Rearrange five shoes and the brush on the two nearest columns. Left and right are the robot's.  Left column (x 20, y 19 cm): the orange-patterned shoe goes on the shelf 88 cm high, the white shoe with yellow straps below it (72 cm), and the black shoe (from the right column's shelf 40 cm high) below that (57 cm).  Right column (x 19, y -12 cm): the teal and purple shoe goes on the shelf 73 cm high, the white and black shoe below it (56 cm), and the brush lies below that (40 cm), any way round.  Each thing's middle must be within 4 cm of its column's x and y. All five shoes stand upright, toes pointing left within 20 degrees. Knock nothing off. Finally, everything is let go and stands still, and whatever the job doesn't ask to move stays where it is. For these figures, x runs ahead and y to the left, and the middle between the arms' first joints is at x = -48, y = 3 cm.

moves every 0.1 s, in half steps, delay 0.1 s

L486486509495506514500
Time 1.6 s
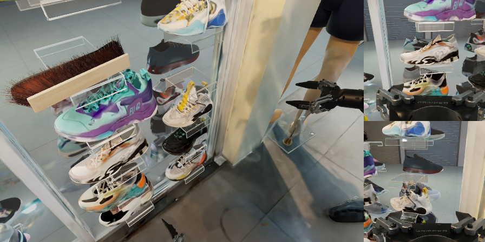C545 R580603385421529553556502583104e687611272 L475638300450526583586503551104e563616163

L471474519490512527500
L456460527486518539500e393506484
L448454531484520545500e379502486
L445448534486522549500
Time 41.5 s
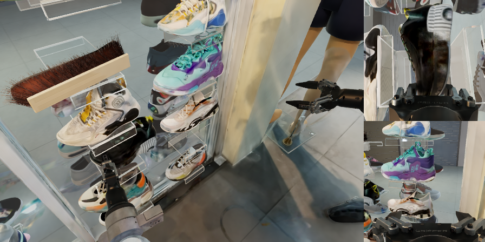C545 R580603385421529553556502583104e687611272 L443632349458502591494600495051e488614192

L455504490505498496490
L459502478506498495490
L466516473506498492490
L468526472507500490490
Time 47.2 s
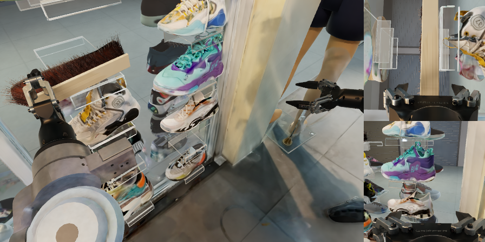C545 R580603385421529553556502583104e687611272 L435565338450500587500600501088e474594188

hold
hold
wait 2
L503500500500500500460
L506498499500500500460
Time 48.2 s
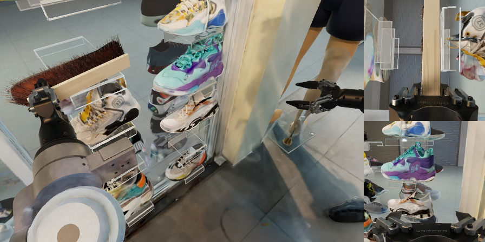C545 R580603385421529553556502583104e687611272 L435564338450499587500600501035e474594188

L500502500500500500468
L500502500500500500468
L500502500500500500468
L501488498
L502476497
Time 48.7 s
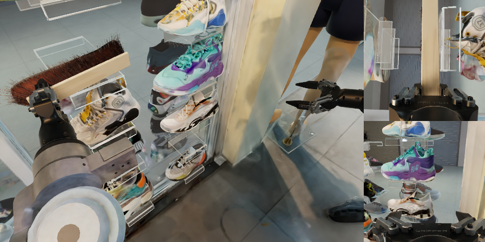C545 R580603385421529553556502583104e687611272 L435564338450499587500600501033e474594188

L516472482e506508495
L526474467e514510481
L538488458502506501490
L539494454502510501490
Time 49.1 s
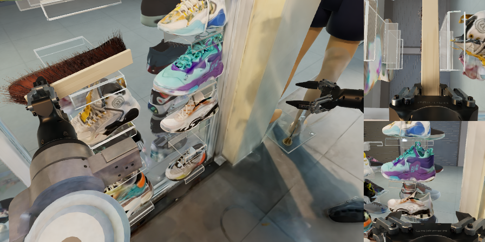C545 R580603385421529553556502583104e687611272 L439560334451499587500600501033e476595185

L538498451502512501490
L541498451502512501490e537486428
L541512461500512503490e540498442
L543524472502510501490
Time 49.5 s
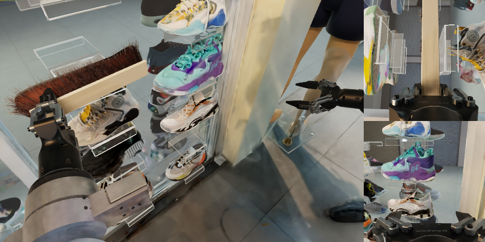C545 R580603385421529553556502583104e687611272 L445560326457498590499600502033e481591173

L543550492500508500490
L549566508500506500490
L548580522500506497490
L546582531498504496490
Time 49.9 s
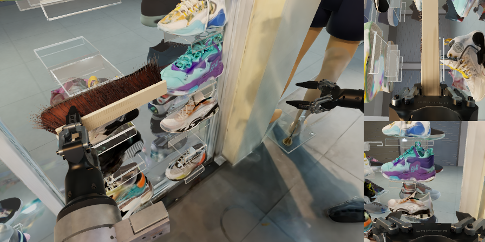C545 R580603385421529553556502583104e687611272 L454568323462497593498600503033e487593166

L542582533
L544578535500504497490
L544580535
L540580534498504499490
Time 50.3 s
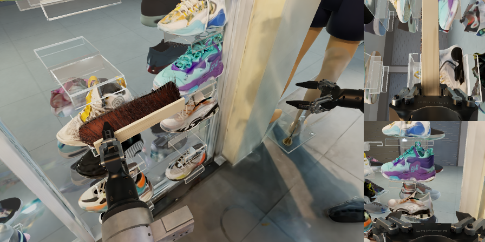C545 R580603385421529553556502583104e687611272 L464586330465498594499600502033e490602171

L541582535
L541582535500504497490
L543584536
L541582535
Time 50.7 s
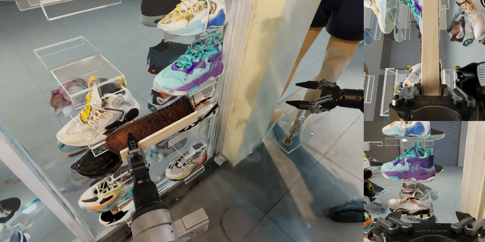C545 R580603385421529553556502583104e687611272 L471600336467499594500600501033e494609175

L543584536498502499490
L541584535497504498490
L541584535
L541584535e540542534
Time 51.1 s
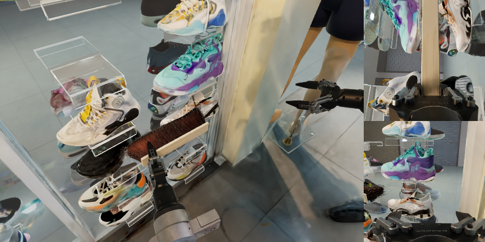C545 R580603385421529553556502583104e687611272 L480618344468500595500600500033e501618182

L543586536498504499490e541540535
L543588536
L541590535
L545588537498502499490
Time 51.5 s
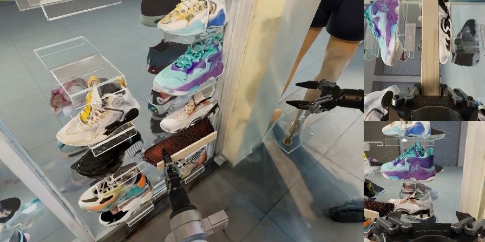C545 R580603385421529553556502583104e687611272 L489634351470500595501600500033e508625189

L543588536498504499490
L543586536
L543590536497502498490
L545590537
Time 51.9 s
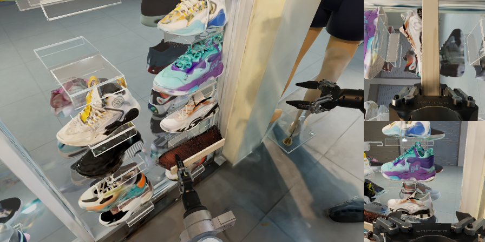C545 R580603385421529553556502583104e687611272 L497651358472501596501600499033e515631198

L542588538498504499490
L545590537
L540590537497502500490
L543588536
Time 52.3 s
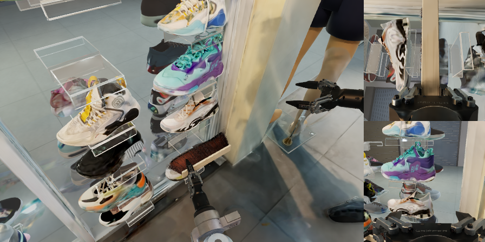C545 R580603385421529553556502583104e687611272 L506668365474502596502600499033e522635208

L532566528497504500490e507504552
L523550519e493500540
L507520510
L505506506
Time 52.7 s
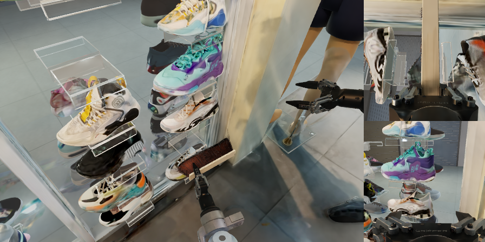C545 R580603385421529553556502583104e687611272 L512681370475503597502600497033e524636217

hold
L500496503
L499496502
L499496502
hold
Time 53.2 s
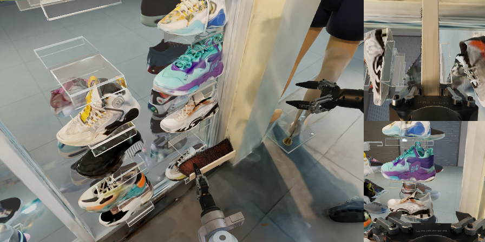C545 R580603385421529553556502583104e687611272 L512681370476503597502600497033e524636218

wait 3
L489500515
L477502528
L465500541
L456500547
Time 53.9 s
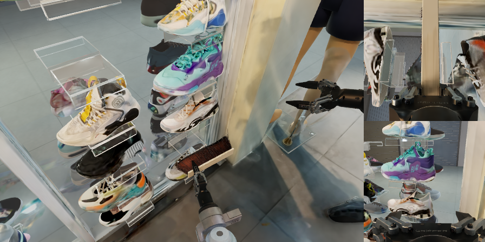C545 R580603385421529553556502583104e687611272 L510681374476503597502600497033e523636222

L455500549e470486558
L456500547e469484556
L463500545
L464502543
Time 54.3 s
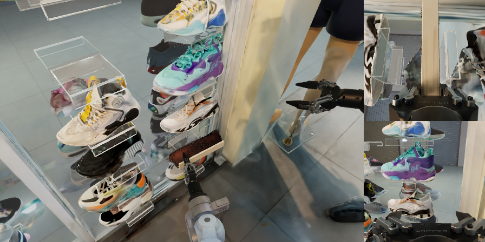C545 R580603385421529553556502583104e687611272 L502681384476503597503600498033e519633232

L465502541
L462504539
L466510532e487480552
L471516523e489480549
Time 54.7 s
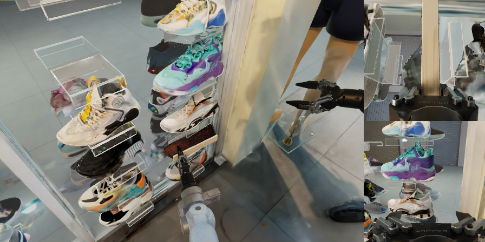C545 R580603385421529553556502583104e687611272 L497681391476503597502600498033e518631241

L488520513
L498522503
L498516499
L498510499
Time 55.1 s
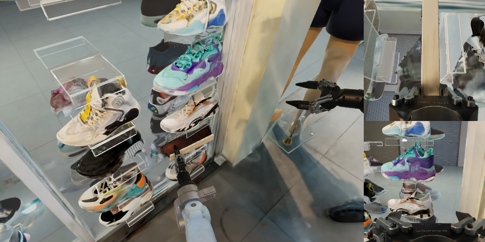C545 R580603385421529553556502583104e687611272 L493684394476503597502600498033e517628248

hold
hold
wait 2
L500500500500500500540
L500500500500500500540
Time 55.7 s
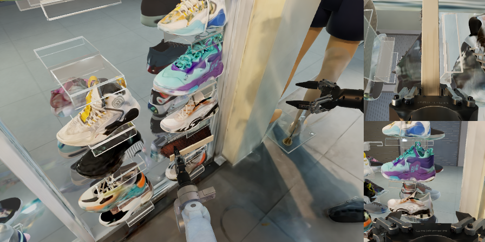C545 R580603385421529553556502583104e687611272 L493685394476503597502600497034e518628249

L500500500500500500540
L500500500500500500530
L500500500500500500515
L500500500500500500508
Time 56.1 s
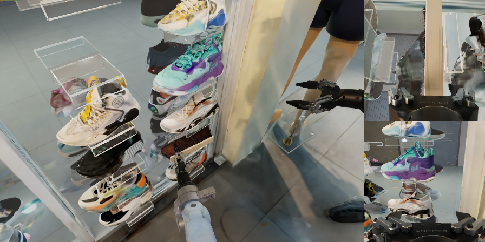C545 R580603385421529553556502583104e687611272 L493685394476503597502600497079e518628249

hold
hold
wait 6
L506500478
L510500455
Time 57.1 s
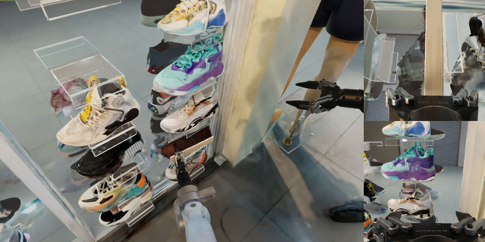C545 R580603385421529553556502583104e687611272 L493684394476503597502600498083e517629247

L519500423
L529494405
L534468409501500498511
L534444423501500498511e465498395
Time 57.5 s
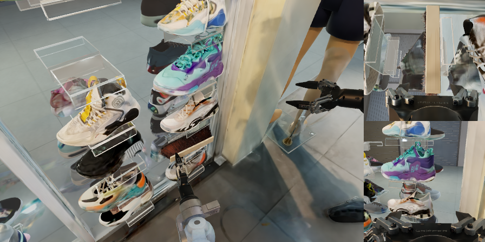C545 R580603385421529553556502583104e687611272 L495684379475504597502600497085e513632230

L530400448504500498508e456486411
L528376461
L523356482505498496500
L517352493505498496500
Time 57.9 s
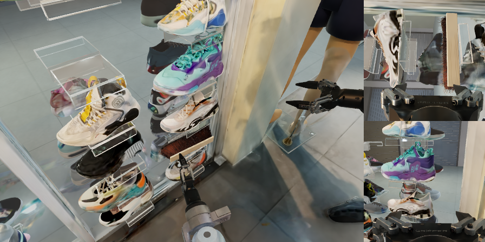C545 R580603385421529553556502583104e687611272 L499666368473504596503600497093e506629213

L515348503506498499500
L505346506504498501500e494496488
L506346509506498499500e505502496
L501350506505494496500
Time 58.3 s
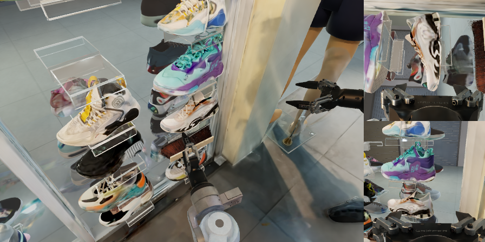C545 R580603385421529553556502583104e687611272 L501638369471503596503600498093e502627209

L504352505504496498500
L504344508506498499500e503504530
L501346506507496500500e517512537
L502350504507496498500
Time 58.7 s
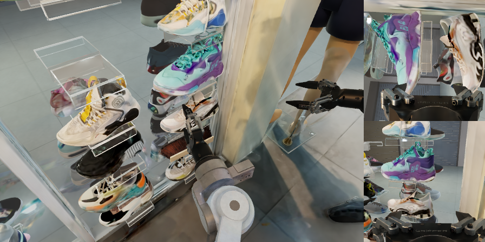C545 R580603385421529553556502583104e687611272 L501613370469503595504600498093e500627213

L500352507504496498500
L500344510506496499500e507500582
L499346519507496500500e524502599
L493356527507496498500
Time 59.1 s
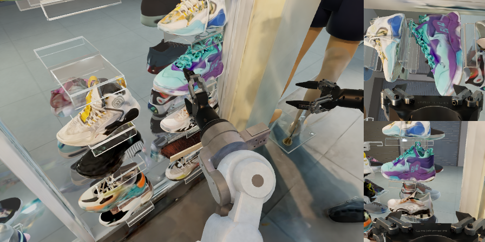C545 R580603385421529553556502583104e687611272 L502586372466502594505600500093e501626225

L481376546506496499500
L474394560e506466608
L466440574e514472589
L461468581
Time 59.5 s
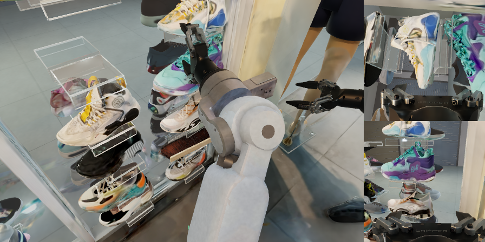C545 R580603385421529553556502583104e687611272 L500560382465499594506600503093e502621248

L463496575
L469500564
L476504547
L481502536e485478521
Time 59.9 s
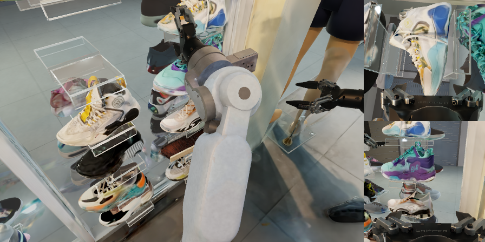C545 R580603385421529553556502583104e687611272 L494557396465499594506600504093e503617258

L489502519e483484510
L493502507
hold
hold
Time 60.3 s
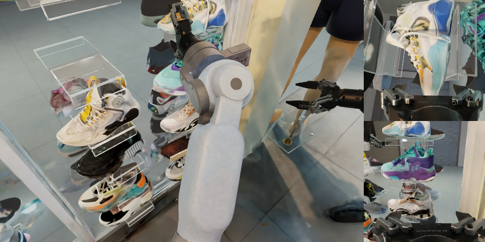C545 R580603385421529553556502583104e687611272 L492557399464499593506600503093e501614260

hold
L503502502500500500462
L508500503500500500462
L506500502500500500460
L502500501500500500460
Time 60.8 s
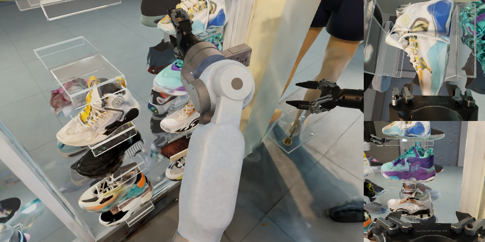C545 R580603385421529553556502583104e687611272 L493557400464499593506600503061e501614261

L500500500500500500460
L500500500500500500460
L500498500500500500460
L500498500500500500461
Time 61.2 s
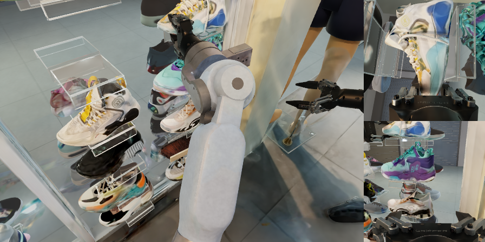C545 R580603385421529553556502583104e687611272 L493558400464499593506600503040e501614261

L500498500500500500461
L502484501497500508490
L505468504492500514490
L516460512490500517490e463452527
L526458519491500519490e466448532
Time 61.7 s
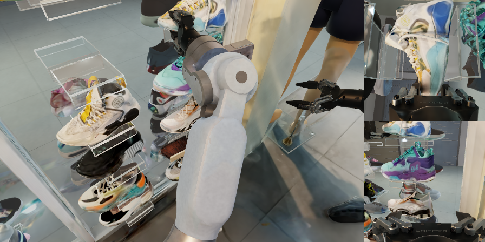C545 R580603385421529553556502583104e687611272 L493556400464501593502600500040e500612262

L534464525494500518490
L536474526494500515490
L540482524495500514490
L537482520496500512490
